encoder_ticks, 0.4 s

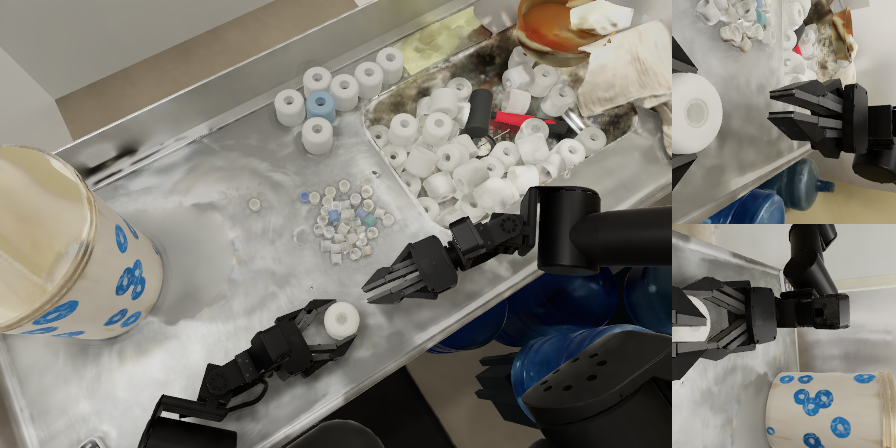R joints -8 -90 64 -116 -45 -37 32, 240 -188 219, 16 96 -25, 99 -16 -1, 12. L joints 5 22 -41 -122 -4 25 -49, 236 -121 156, -3 -94 -34, -100 2 1, 55. Camera 170 -73 880, 28 -17 -94, -52 -85 0
1959,1019,2775,726,1532,1622,2408,12,2108,2298,1580,665,2004,2333,1489,55

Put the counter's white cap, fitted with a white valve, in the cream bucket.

2014,819,2706,762,1453,1610,2479,11,2108,2298,1580,665,2004,2333,1489,40
